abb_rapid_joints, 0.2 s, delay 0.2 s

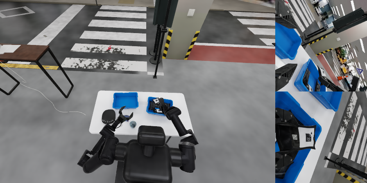R joints -29 -29 27 -102 -38 60 -10, 617 -153 136, 71 22 -67, 41 -90 14, 59. L joints 21 40 -5 -122 7 6 -5, 474 176 207, 89 -42 -16, -44 -80 -40, 98. Camera -122 71 1285, 62 2 -79, 8 -100 3
T_ROB_R: MoveAbsJ [-28.7,-28.8,26.9,-102.0,-38.4,60.5,-10.4], vmax, fine, tool0;
T_ROB_R: g_MoveTo 59.2;
T_ROB_L: MoveAbsJ [20.5,39.6,-4.6,-122.4,7.1,5.5,-5.4], vmax, fine, tool0;
T_ROB_L: g_MoveTo 97.6;

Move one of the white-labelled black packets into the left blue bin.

T_ROB_R: MoveAbsJ [-31.6,-40.9,44.3,-109.1,-25.1,45.3,5.6], vmax, fine, tool0;
T_ROB_R: g_MoveTo 20.0;
T_ROB_L: MoveAbsJ [6.9,48.7,-11.6,-122.8,2.8,13.2,-18.1], vmax, fine, tool0;
T_ROB_L: g_MoveTo 98.3;
